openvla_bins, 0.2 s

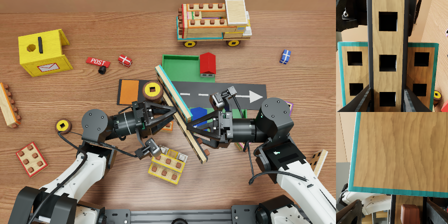R 56 43 667, -100 0 6, 6 33 94, 61. L 10 2 702, 97 -23 2, 7 38 92, 31. Camera 908, 1 -34 -94

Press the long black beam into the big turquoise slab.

128 128 128 128 128 127 166 128 128 128 128 128 128 47
